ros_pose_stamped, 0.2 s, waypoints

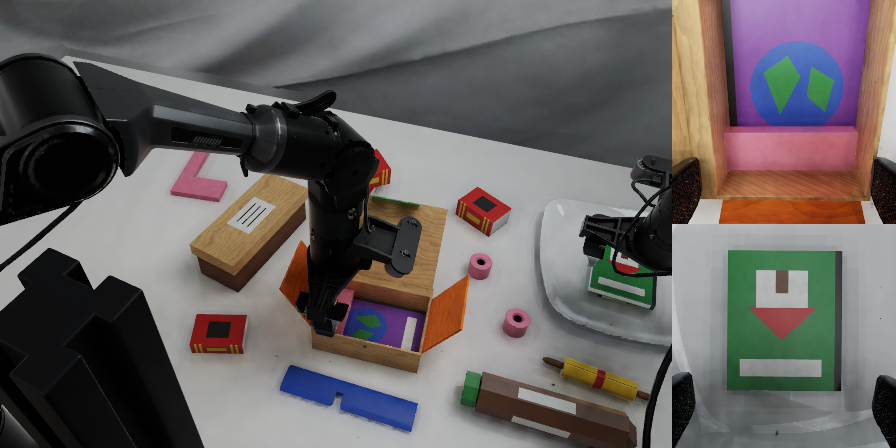R 448 -290 75, 34 -3 -94, -8 -100 0, 95. L 303 51 54, 0 0 -100, -100 -7 0, 90. Camera -100 -86 616, 66 23 -72, 32 -95 0
right_pose: {position: {x: 0.4483, y: -0.2903, z: 0.0755}, orientation: {x: 0.984, y: -0.040, z: 0.173, w: 0.007}}
right_gripper: {position: 0.0954}
left_pose: {position: {x: 0.3025, y: 0.0515, z: 0.0543}, orientation: {x: 0.730, y: -0.683, z: -0.001, w: 0.000}}
left_gripper: {position: 0.0899}

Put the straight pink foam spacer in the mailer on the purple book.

right_pose: {position: {x: 0.4481, y: -0.2903, z: 0.0754}, orientation: {x: 0.984, y: -0.040, z: 0.172, w: 0.007}}
right_gripper: {position: 0.0959}
left_gripper: {position: 0.0906}
